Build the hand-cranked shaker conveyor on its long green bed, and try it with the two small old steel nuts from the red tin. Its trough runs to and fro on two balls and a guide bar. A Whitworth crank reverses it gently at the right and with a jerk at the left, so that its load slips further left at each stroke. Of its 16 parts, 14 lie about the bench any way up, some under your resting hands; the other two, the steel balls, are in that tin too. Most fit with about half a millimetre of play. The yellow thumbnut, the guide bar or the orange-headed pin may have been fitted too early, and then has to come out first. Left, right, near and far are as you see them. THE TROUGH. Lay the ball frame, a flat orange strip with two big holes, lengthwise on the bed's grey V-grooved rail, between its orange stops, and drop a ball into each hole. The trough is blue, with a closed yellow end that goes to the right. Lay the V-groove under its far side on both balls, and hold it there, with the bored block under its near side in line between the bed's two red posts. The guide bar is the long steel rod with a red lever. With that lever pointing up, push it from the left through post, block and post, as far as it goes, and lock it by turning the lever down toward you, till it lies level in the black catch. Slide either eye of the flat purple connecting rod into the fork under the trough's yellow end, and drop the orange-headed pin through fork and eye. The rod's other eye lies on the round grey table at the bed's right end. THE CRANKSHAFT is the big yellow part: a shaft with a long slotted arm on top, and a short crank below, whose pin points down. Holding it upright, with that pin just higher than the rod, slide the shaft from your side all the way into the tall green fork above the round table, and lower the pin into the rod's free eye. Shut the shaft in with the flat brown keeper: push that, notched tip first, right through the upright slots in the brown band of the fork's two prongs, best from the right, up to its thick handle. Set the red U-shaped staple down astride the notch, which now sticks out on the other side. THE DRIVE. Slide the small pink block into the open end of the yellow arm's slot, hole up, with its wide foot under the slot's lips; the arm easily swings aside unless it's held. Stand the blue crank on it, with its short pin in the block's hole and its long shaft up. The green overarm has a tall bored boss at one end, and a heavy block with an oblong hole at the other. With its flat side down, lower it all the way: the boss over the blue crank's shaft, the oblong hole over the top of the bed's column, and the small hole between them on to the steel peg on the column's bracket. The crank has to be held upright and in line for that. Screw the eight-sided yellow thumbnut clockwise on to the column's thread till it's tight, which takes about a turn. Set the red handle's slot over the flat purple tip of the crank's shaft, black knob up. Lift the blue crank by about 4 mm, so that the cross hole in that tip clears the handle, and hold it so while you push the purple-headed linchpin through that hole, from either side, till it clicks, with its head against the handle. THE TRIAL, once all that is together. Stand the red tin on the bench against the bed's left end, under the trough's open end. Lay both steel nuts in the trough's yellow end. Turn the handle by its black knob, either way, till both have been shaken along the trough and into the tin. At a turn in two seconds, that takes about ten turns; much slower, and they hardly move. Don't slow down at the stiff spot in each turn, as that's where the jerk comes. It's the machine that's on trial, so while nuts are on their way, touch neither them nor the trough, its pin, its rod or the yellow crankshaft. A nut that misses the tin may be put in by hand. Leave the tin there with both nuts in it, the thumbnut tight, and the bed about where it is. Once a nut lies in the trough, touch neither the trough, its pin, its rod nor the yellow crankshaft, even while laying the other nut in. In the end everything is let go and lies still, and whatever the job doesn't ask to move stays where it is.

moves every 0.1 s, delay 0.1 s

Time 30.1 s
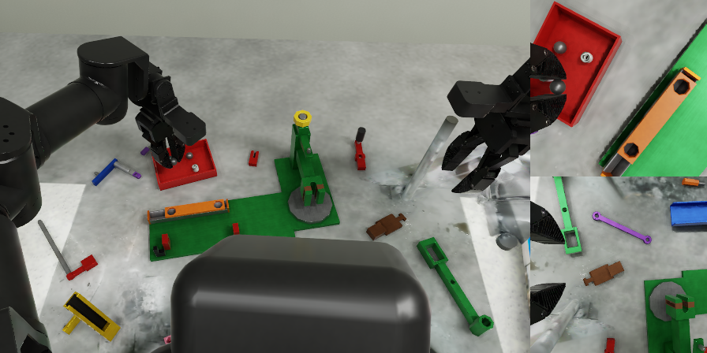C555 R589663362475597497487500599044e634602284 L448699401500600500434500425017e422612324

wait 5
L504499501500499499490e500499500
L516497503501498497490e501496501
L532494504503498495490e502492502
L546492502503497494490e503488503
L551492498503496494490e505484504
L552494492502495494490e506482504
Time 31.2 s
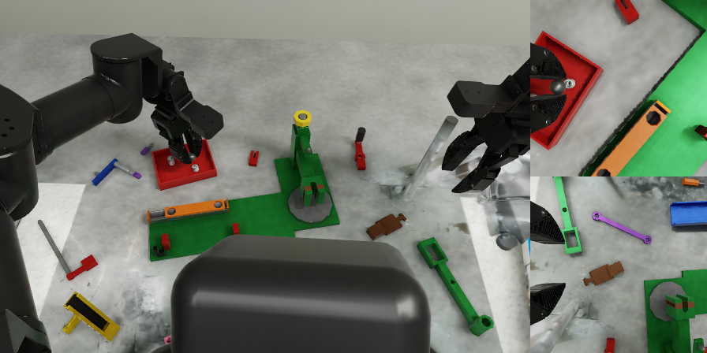C555 R589663362475597497487500599044e634602284 L462696402509600504440509421017e422608325

L547497484500493496490e506480504
L538502477499491498490e507479503
L527507471498491501490e506478502
L513511465497491505490e506479501
L501512463496491507490e505480501
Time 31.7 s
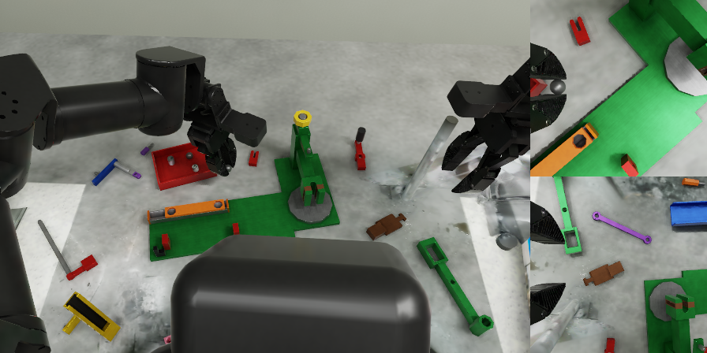C555 R589663362475597497487500599044e634602284 L481697392513599505455511411017e425598326

L492512463496492508490e504482500
L485511468497493508490e503484499
L485509474498495507490e503488499
L489505484499497505490e502492500
L496502493e502497500
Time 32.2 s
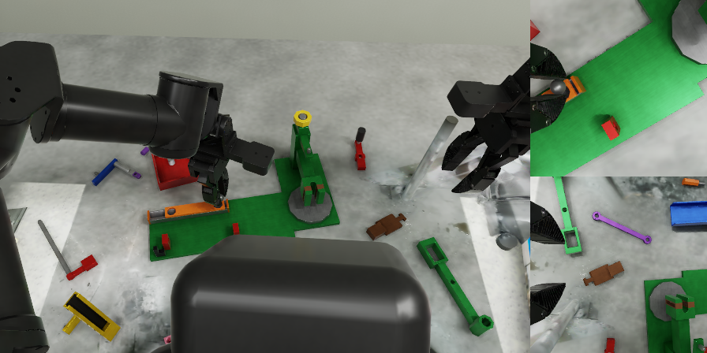C555 R589663362475597497487500599044e634602284 L476702376500600501467501406017e426590326

hold
hold
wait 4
L499505501
L499510501
L499508500500500500522
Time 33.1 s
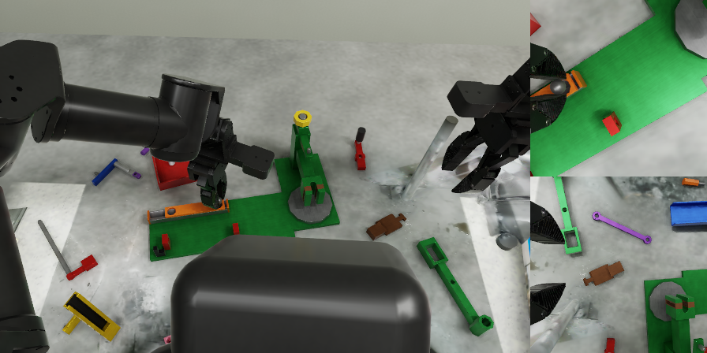C555 R589663362475597497487500599044e634602284 L475703376500600501467501406017e427590326

L499504499500500500522
L500501500500500500518
L500501499500500500507
hold
hold
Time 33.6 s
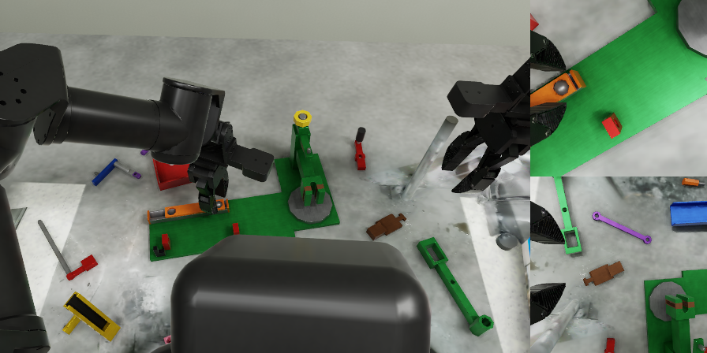C555 R589663362475597497487500599044e634602284 L475704376499600502467501406037e427590326

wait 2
L500493500
L500486500
L500475501
L501469501
L501466502
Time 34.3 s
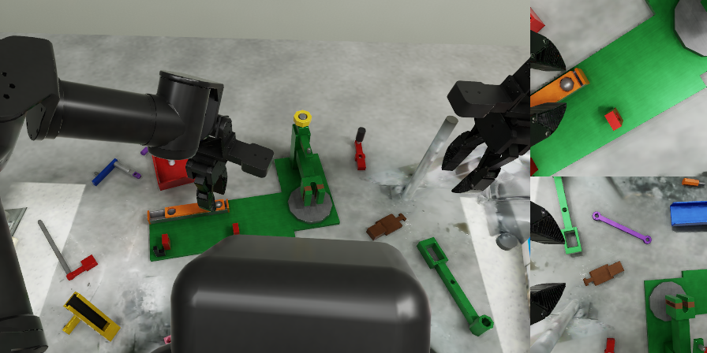C555 R589663362475597497487500599044e634602284 L475697375499600501467501406037e426587325

L501467502
L501479502
L501491502
hold
hold
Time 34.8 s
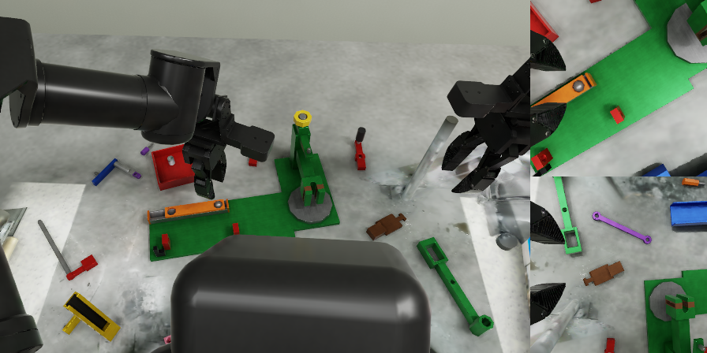C555 R589663362475597497487500599044e634602284 L475689375499600502467501406037e425582324

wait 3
L501500504e501501501
L502501512502502499500e503503502
L502503525504505499500e505506504
L500505534506508499500e507509505
L498507540507510500500e508511506
L494507543507512501500e509513507
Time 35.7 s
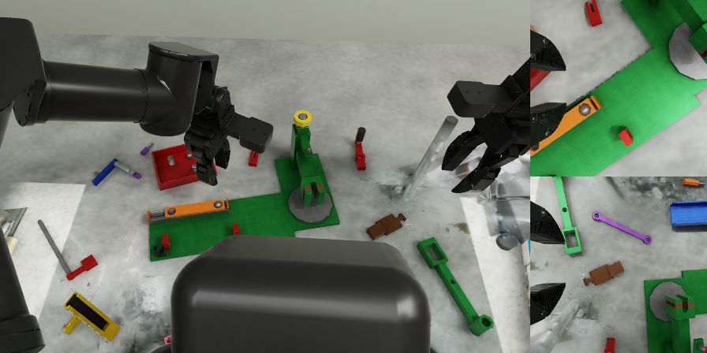C555 R589663362475597497487500599044e634602284 L476689386502600508459508409037e426584325

L489508542507514503500e510515507
L483509540507515505500e510515507
L479510535505516506500e511516507
L475510530503515508500e512517507
L471511524502514510500e511517506
